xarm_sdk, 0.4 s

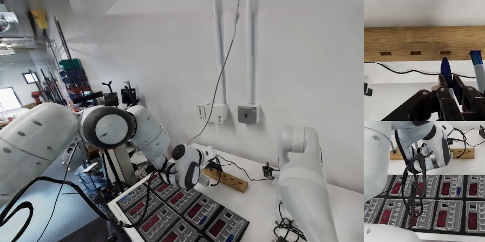R 785 111 85, 72 12 -68, -17 99 0, 14. Camera 290 -402 644, 50 80 -34, 81 -57 -16
arm.set_servo_cartesian([785.4, 111.4, 84.7, -179.8, 46.9, -170.3])
arm.set_gripper_position(139)

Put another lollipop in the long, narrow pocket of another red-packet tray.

arm.set_servo_cartesian([721.4, 92.9, 109.9, -180.0, 33.0, -170.2])
arm.set_gripper_position(0)
